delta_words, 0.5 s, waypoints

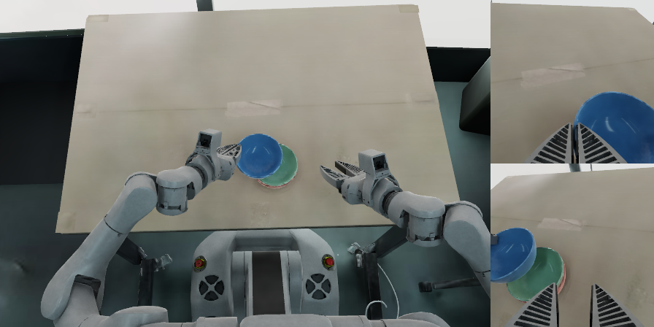R 205 1074 429, -39 69 61, 91 21 35, 39. L -46 1116 505, 37 70 61, 92 -20 -33, 4. Camera 1252, -2 92 38, 100 2 0

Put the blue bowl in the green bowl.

R right 0 open 1 L right 50 down 1 away 4 tipaway 1 cw 4 close 4
